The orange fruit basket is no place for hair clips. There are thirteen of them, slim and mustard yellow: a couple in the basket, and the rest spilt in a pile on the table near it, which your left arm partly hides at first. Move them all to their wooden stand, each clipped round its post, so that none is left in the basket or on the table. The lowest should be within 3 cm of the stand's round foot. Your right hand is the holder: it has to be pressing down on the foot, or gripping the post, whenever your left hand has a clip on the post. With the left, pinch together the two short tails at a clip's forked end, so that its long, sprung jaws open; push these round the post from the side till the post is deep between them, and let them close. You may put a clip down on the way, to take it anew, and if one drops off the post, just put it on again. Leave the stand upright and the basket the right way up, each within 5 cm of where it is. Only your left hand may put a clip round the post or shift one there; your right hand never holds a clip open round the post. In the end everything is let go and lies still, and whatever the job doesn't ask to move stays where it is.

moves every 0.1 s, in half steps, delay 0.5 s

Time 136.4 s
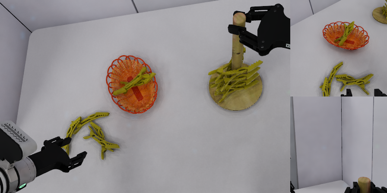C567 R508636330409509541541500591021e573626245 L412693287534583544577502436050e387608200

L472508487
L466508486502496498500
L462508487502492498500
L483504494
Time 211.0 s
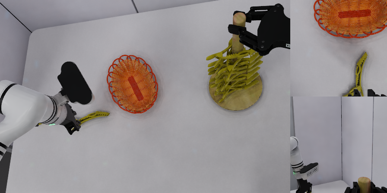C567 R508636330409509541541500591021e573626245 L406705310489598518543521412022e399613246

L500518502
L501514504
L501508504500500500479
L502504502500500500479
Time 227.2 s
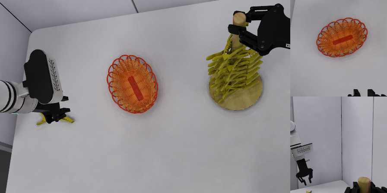C567 R508636330409509541541500591021e573626245 L409681312510597523514521403022e389602242

L466512500501502504500
L464518499499506504500
L459518497499504504500
L482508502
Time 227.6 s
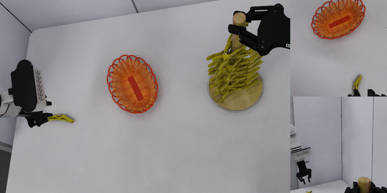C567 R508636330409509541541500591021e573626245 L395686311505598521507521402022e388602240

L486506502500500502500
L482508502501502504500
L480508501
L484506500498502502500
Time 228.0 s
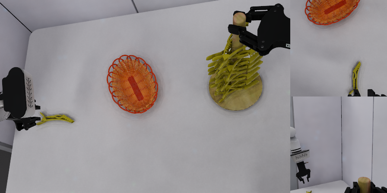C567 R508636330409509541541500591021e573626245 L385690310501598521502521402022e388603240

L486506502
L490504503500502502500
L490504501
L488506502
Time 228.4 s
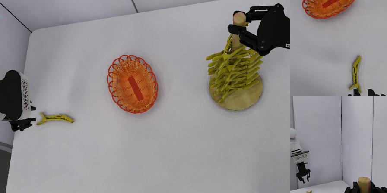C567 R508636330409509541541500591021e573626245 L382691310500598521501521402022e389603241

L490506499500502502500
hold
hold
hold
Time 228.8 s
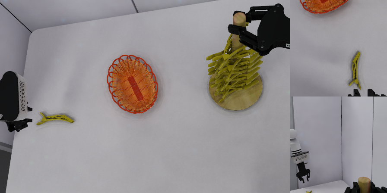C567 R508636330409509541541500591021e573626245 L379692310499598520500520402022e389603242

hold
L521516503495510507500
L541532507492522513500
L560536512490528513500
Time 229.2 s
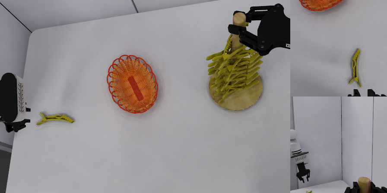C567 R508636330409509541541500591021e573626245 L377693310498598520499520402022e389603242

L558534511490526513500
L556534513490526513500
L552538509488526514500
L539544509488526514500
L530548510487526512500
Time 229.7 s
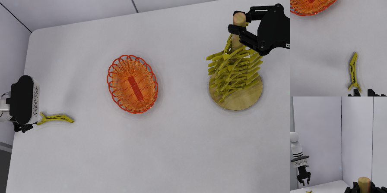C567 R508636330409509541541500591021e573626245 L382697311493598516487515402022e392605245

L515538508493514507500
L509528507
L498524502
L498522500
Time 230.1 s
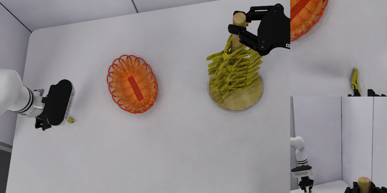C567 R508636330409509541541500591021e573626245 L392705312485598510468504405022e401608253

L502516504
L502512504
L502508504500498498479
L502504502500498498479
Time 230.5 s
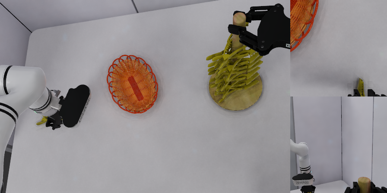C567 R508636330409509541541500591021e573626245 L394713313481598507459499409022e409610259

L504500503500500500486
L504500501500500500486
L504492501500500500486
L502482500
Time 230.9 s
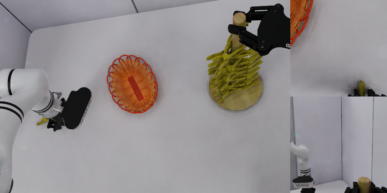C567 R508636330409509541541500591021e573626245 L393716313481598506459498409019e413611260

L496466499
L492456497
L490472497
L490490497
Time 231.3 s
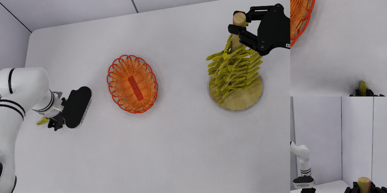C567 R508636330409509541541500591021e573626245 L394716314482598506460498408015e413610261

L496500497
hold
hold
L523498491502486498490
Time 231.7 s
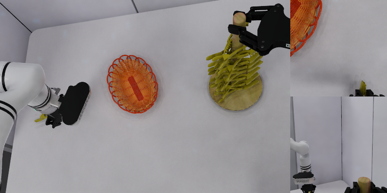C567 R508636330409509541541500591021e573626245 L394710314482598507459499409015e409609259

L550498483501470496490
L562500480499468496490
L562498480500470498490
L564496480500470498490
L562496478500470498490
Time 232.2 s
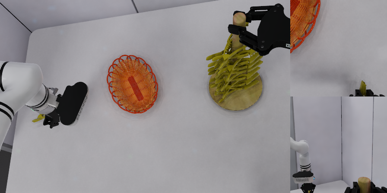C567 R508636330409509541541500591021e573626245 L395709313482598506462499407015e408609258

L562496480500470498490
L564494482500470498490
L566494481500470498490
L566494481500470498490
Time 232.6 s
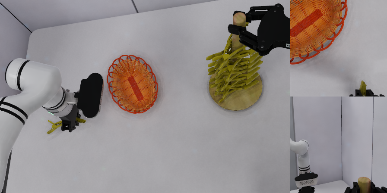C567 R508636330409509541541500591021e573626245 L406708309483598503487500401015e409611258

L564496482498470498490
L564496482498470500490
L566498481500468500490
L566500479500470500490e544520500
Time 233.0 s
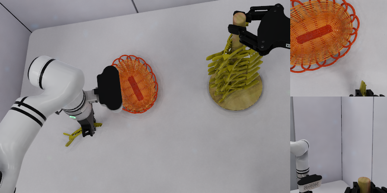C567 R508636330409509541541500591021e573626245 L417707305484599499509501400015e412613258

L564508480498470500490e548520500
L564514478498470500490
L550524483498468500490
L537534489498468500490
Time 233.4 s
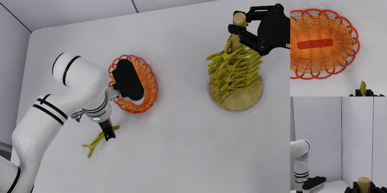C567 R508636330409509541541500591021e573626245 L432706301485599494537500407015e420616260

L520528495500484502490
L512520498
L502514500
L500512500
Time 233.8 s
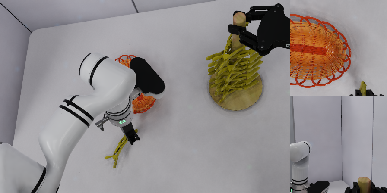C567 R508636330409509541541500591021e573626245 L444708297486599490558500419015e428619260

L502508500500500500516
L502504500500500500516
L500502502500500500512
hold
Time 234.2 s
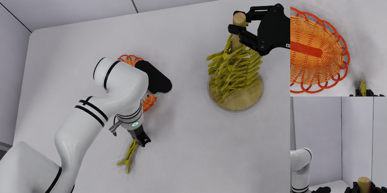C567 R508636330409509541541500591021e573626245 L447714296487598488567500425015e434619261

L494486489509498493528
L488474473516494486528
L462478455518490486517e390534411
L457482451524488483500e393528393
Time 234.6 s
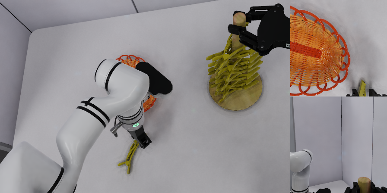C567 R508636330409509541541500591021e573626245 L447715296487598488567500426028e433620260

L461482449524488481500
L459482449524488481500
L463482450523488479500
L463480450523488479500
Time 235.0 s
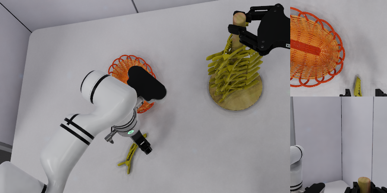C567 R508636330409509541541500591021e573626245 L447711293494600497568502427055e423624251

L476490467513492488500
L478494471511492489500
L485484476516494484500
L475490465512492486500
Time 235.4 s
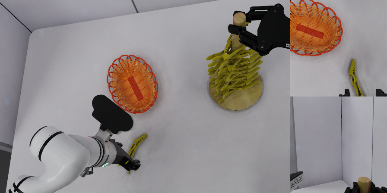C567 R508636330409509541541500591021e573626245 L442706284509598516574504432057e406628227

L486494482507494493500
L488496485505494493500e507490461
L493492489507496491500
L492494483505496491500
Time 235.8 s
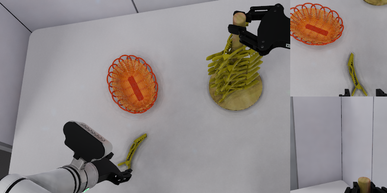C567 R508636330409509541541500591021e573626245 L438703278520594529577504437057e400626206

L490494487505496493500
L489496489505496495500
L491496489505498495500
L491496489503496496500
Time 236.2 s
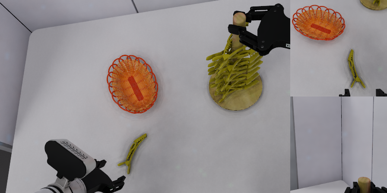C567 R508636330409509541541500591021e573626245 L435701274525590536579503439057e400622193

L491498489503496496500
L495500495
L496502497
hold
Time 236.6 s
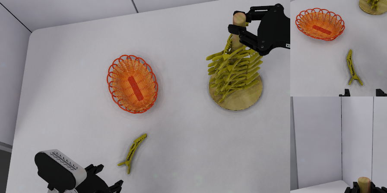C567 R508636330409509541541500591021e573626245 L434700272528587540580501441057e400618187

hold
hold
L506522513496500501494
L514544528494502501494
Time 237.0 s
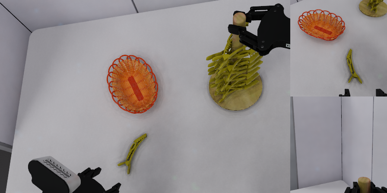C567 R508636330409509541541500591021e573626245 L433699270530585543581501442057e400616184

L523546535496504502500
L522544531496504502500
L519534522
L512524517
L509520511
L509518511
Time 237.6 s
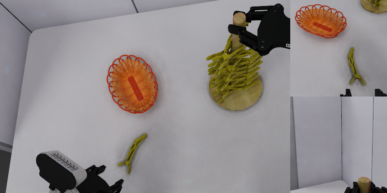C567 R508636330409509541541500591021e573626245 L434705273529587540581500442052e401620188

L507514509
L505510507
L503506506500500500460
L502504504500500500460
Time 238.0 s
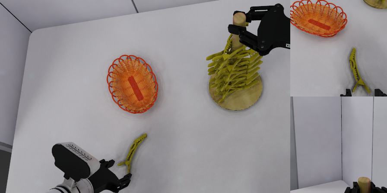C567 R508636330409509541541500591021e573626245 L437712277529588538580499441052e403625195

L502502502500500500472
L500502500500500500488
L500500500500500500488
L500500500500500500488
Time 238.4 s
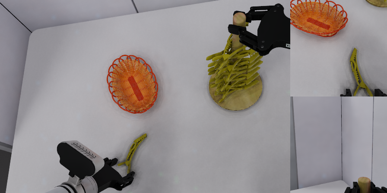C567 R508636330409509541541500591021e573626245 L438715278529588538580499441045e404626196

L500492500
L500484500
L500462502
L498446500e497494490
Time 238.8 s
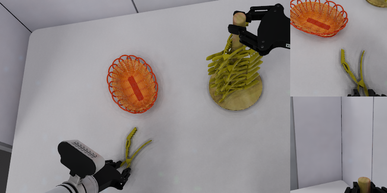C567 R508636330409509541541500591021e573626245 L438715279529588538580499441023e404626196

L496440501e495494493
L498442496
L499466496
L498490498
hold
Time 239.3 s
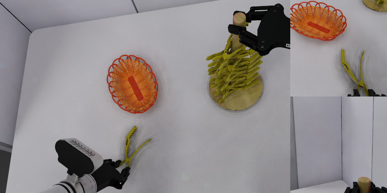C567 R508636330409509541541500591021e573626245 L439709279530587538580499441023e403626196

hold
hold
L524460511500506500490
L546420524500512500490
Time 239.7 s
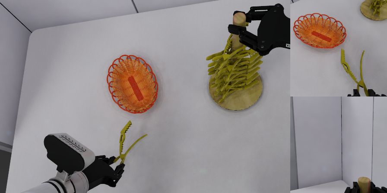C567 R508636330409509541541500591021e573626245 L438700279529587539580499441023e402624195

L556404539504516501490
L557410535502516502490
L563410536502516500490
L565412538502516502490e509500618
L568416540502516502490e522494626
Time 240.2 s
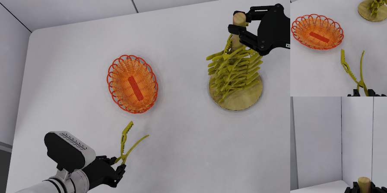C567 R508636330409509541541500591021e573626245 L441695280530588537579498439023e401624199

L576418541502516500490
L578422542504516499490
L578426544504516499490
L570440541502516500490
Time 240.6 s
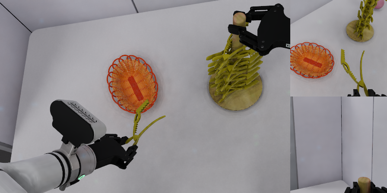C567 R508636330409509541541500591021e573626245 L453676287533588534574499432023e398623219

L563452538502514500490
L557464535502508500490
L557470533
L557480535
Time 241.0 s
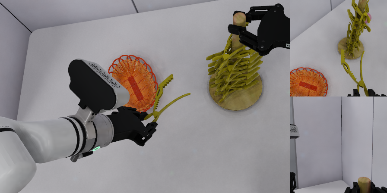C567 R508636330409509541541500591021e573626245 L468660295537587532567499425023e404619243

L557486537
L559490539e556490531
L562494540e558490527
L557498533
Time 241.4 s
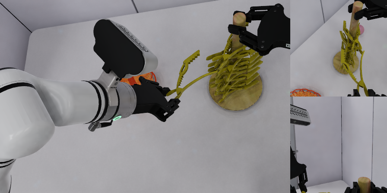C567 R508636330409509541541500591021e573626245 L480651303539587530561499421023e413612259

L548498530
L537498523
L531498518
L522500513
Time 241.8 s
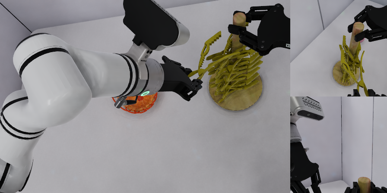C567 R508636330409509541541500591021e573626245 L491649311539587530561500421023e423609266

L515500510
L509500505500502500514
L504498501500502500514
L502498502500500500511
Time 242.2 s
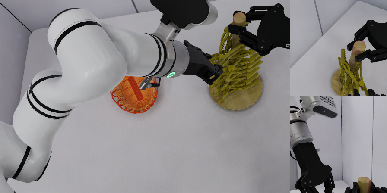C567 R508636330409509541541500591021e573626245 L500649317539587530561500421023e430606269

hold
hold
hold
hold
